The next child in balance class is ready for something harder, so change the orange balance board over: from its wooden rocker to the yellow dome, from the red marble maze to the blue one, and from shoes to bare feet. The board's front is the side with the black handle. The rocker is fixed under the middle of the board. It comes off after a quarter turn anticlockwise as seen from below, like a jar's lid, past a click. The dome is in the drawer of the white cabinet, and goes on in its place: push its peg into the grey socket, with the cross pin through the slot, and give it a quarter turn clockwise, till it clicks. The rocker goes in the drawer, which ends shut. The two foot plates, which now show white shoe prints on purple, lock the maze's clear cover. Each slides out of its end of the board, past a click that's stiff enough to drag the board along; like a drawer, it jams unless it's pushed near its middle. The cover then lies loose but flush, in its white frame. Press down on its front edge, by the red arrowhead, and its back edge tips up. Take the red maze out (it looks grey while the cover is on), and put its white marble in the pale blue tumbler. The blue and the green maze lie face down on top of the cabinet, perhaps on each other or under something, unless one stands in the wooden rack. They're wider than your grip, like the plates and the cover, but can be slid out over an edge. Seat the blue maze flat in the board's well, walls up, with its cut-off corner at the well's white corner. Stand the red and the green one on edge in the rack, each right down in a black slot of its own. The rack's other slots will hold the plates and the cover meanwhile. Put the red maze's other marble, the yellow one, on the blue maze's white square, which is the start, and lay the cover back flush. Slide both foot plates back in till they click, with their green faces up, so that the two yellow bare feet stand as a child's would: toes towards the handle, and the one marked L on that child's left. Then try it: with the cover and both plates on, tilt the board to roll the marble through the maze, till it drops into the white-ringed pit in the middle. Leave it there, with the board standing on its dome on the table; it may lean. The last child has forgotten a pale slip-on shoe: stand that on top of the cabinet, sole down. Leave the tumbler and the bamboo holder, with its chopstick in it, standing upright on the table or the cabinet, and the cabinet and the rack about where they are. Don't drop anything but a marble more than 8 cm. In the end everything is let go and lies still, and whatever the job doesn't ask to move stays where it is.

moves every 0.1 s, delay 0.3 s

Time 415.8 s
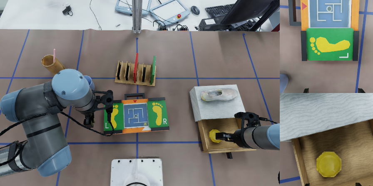C569 R608679259500600502598500482082 L451659285489599499508500400088

hold
hold
hold
hold
hold
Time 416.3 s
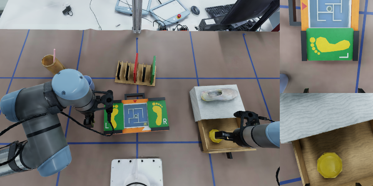C569 R607679259500600501598500481082 L451659285489599499508500400088

R501505503
R501510505
R502514507
R501518509
R502520509
R501520509499500501500
R501522507
R500522505
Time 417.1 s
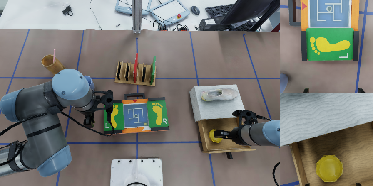C569 R608682261500600501598500480082 L451659285489599499508500400088

R500522504
R500523502
R500523502
R499523500
R499523500
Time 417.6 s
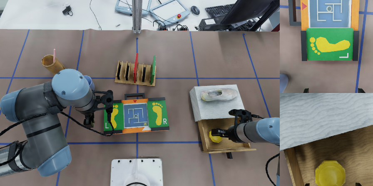C569 R608689263500600500598500480082 L451659285489599499508500400088

R499524500
R499523500
R499518500
R499512499
R499507499500499500460
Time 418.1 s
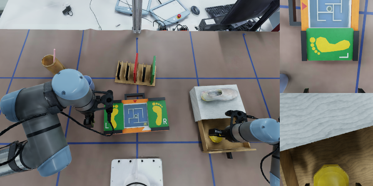C569 R608695263500600500598500480082 L451659285489599499508500400088

R499503499500499500460
R499501499500499500460
R499501500
R500500500500500500460
R500500500500500500460
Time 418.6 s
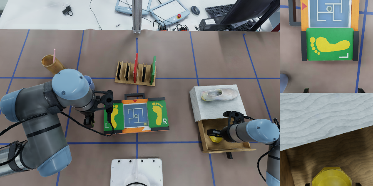C569 R608699263500600500598500480082 L451659285489599499508500400088

R500500500500500500460
R500500500500500500460
hold
hold
hold
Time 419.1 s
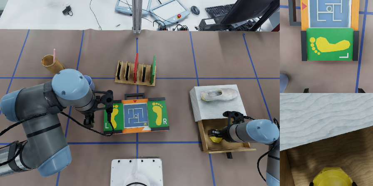C569 R608699263500600500598500480068 L451659285489599499508500400088

hold
R500484500
R500467500
R500451500
R501439500
R501434499
R501431499
R500447499
R500463500
R500478500
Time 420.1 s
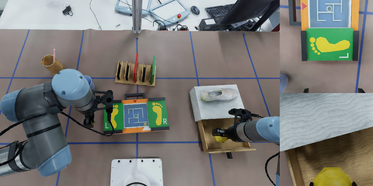C569 R608686263500600500598500480068 L451659285489599499508500400088

R501488500
R501494500
R501496500
R501498500
hold
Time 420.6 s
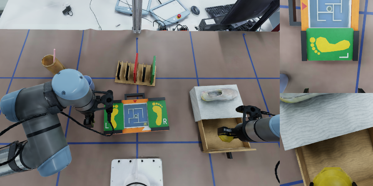C569 R608675263500600500598500480068 L451659285489599499508500400088

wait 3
R503501505
R506501509
R510501514
R512501517
R513501519
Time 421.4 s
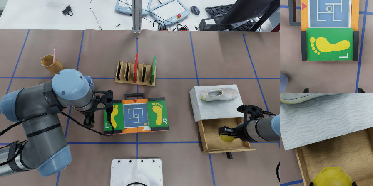C569 R609674264500600500598500480068 L451659285489599499508500400088

R513501520
R513501521
R510501517
R511501517
R511501517
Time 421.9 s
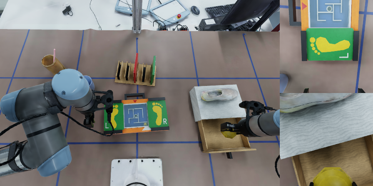C569 R612674269500600500598500480068 L451659285489599499508500400088

R512501518
R513501519
R514501520
R514501520
R515501521
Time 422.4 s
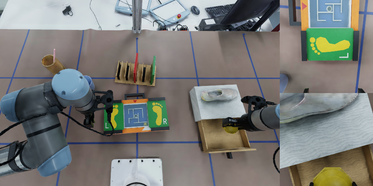C569 R615674273500600500598500480068 L451659285489599499508500400088

R511501516
R511501517
R511501517
R512501518
R514501519
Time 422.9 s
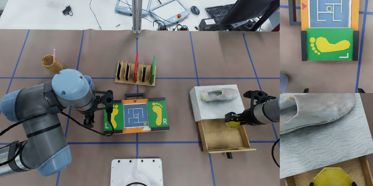C569 R620674280500600500598500480068 L451659285489599499508500400088

R514501520
R514501521
R514501521
R511501517
R511502516
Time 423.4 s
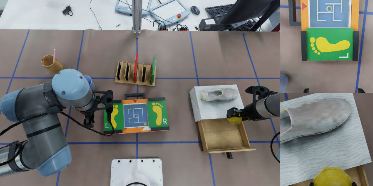C569 R623674285500600500598500480068 L451659285489599499508500400088

R512502517
R513503518
R513503519
R514504520
R511503516
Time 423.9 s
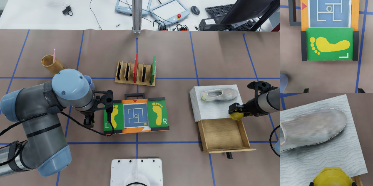C569 R627674290500600500598500480068 L451659285489599499508500400088

R508505513
R506507509
R504510506
R502512504
R501513503
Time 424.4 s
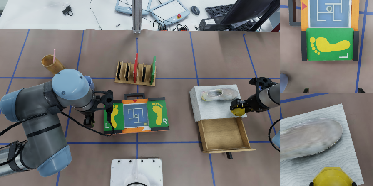C569 R630675295500600500598500480068 L451659285489599499508500400088

R500514502
R499512501
R499509501
R499505501
R499503501
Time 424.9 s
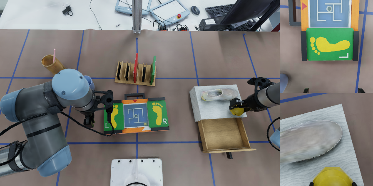C569 R631678296500600500598500480068 L451659285489599499508500400088

R499502501501500500514
R500501500501500500511
R500501500501500500511
R500500500500500500511
R501500499500500500510
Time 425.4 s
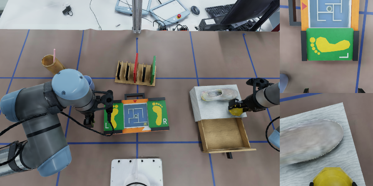C569 R631680297500600500598500480068 L451659285489599499508500400088

hold
hold
hold
hold
hold
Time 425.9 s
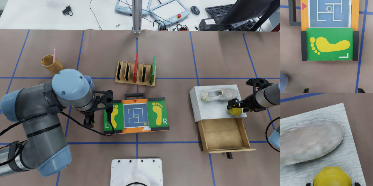C569 R631680297500600501598501480079 L451659285489599499508500400088

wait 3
R500482501
R500464501
R500447501500500500505
R500436500500500500505
R500430500500500500509
R500427499500500500509
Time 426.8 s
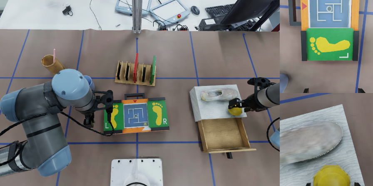C569 R631677297499600501598501481078 L451659285489599499508500400088

R501444499500500500506
R501462499
R500478500
R500489500
R499495500
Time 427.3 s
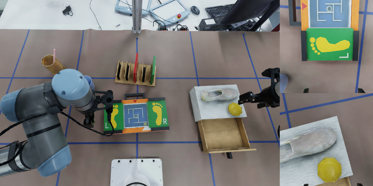C569 R631659297500600501598501481086 L451659285489599499508500400088

R499498500
hold
hold
hold
hold
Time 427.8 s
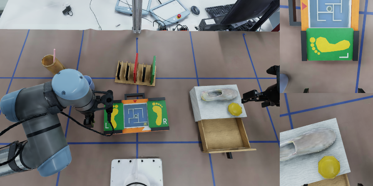C569 R631653296499600501598501481087 L451659285489599499508500400088

L500500500500500500460
L500500500500500500460
L500500500500500500460
hold
L500500500500500500460
L500500500500500500466
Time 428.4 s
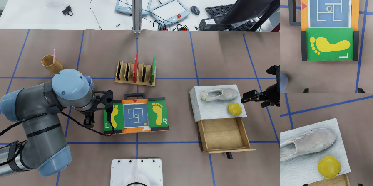C569 R631653296499600501598501481087 L451659285489599499508500400083

L500500500500500500480
L500500500500500500481
L500500500500500500487
hold
hold
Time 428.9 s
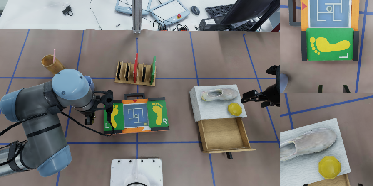C569 R631653296499600501598501481087 L451659285489599499508500400042

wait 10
L504502503500500499500
L514507509500500496500
L529515519501499492500
L546523531501499488500
L560531542502499484500
L571536551502499481500
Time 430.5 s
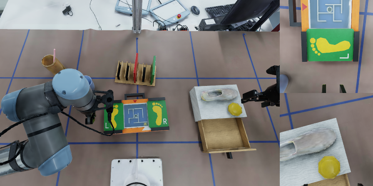C569 R631653296500600501598501481087 L452659286490600499508500400029

L576538557502499478500
L576537560502500477500
L572534560502500477500
L564530557502501478500
L554525551501501480500
